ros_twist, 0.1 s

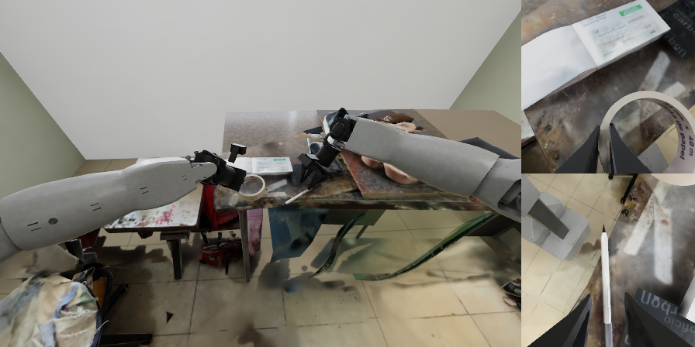R 625 -115 52, -26 43 -86, 85 52 1, 35. L 624 114 63, 51 -36 -78, -48 -87 8, 11. Base. Head 0 45. Camera 157 59 562, 71 -2 -70, -1 -100 2

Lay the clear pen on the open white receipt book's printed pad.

right_twist: {linear: {x: 0.002, y: -0.002, z: -0.048}, angular: {x: -0.01, y: 0.01, z: 0.09}}
right_gripper: {position: 0.035}
left_twist: {linear: {x: -0.014, y: 0.019, z: 0.049}, angular: {x: -0.17, y: -0.03, z: 0.01}}
left_gripper: {position: 0.000}
cmd_vel: {linear: {x: 0.000, y: 0.000}, angular: {z: 0.00}}
head: {pan: 0.00, tilt: 0.00}
